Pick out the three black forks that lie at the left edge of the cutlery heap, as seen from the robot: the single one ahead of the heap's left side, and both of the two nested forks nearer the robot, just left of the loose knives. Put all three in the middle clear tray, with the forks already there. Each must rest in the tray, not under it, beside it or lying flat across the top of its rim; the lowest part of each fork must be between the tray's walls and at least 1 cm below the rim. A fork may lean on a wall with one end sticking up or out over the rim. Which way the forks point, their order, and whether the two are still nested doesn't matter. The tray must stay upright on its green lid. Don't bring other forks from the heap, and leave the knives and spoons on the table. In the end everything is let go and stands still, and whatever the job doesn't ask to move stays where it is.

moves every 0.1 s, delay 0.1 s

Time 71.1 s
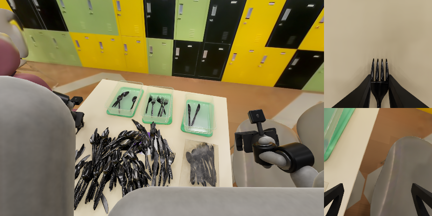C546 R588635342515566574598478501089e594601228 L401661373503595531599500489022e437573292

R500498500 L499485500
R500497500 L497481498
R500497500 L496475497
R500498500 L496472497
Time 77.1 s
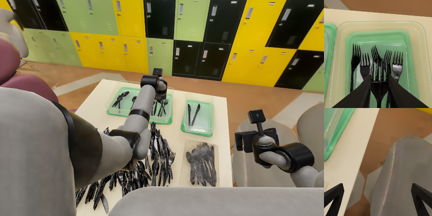C546 R588635342515566574598478500089e594601227 L497641408509577564599500486022e478586298

R500497500 L502508503
R500497500 L502507502e509498500
R500498500 L502505502e509498500
R500498500 L505504502
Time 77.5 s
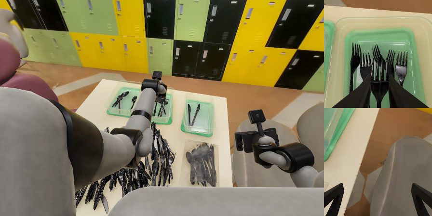C546 R588635342515566574598478500089e594601227 L496645409509576565599501486022e480585299

R500498500 L505506500
R500498500 L502505501
R500498500 L501503502
R500498500 L502500502
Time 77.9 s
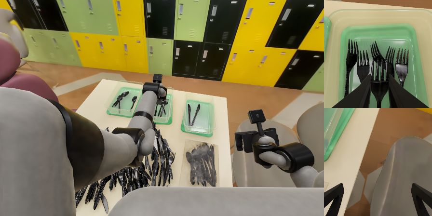C546 R588635342515566574598478500089e594601227 L497649408509576564599500486022e481585299

R500498500 L503496503
R500498500 L503495503
R500498500 L502495503
R500497500 L501496502
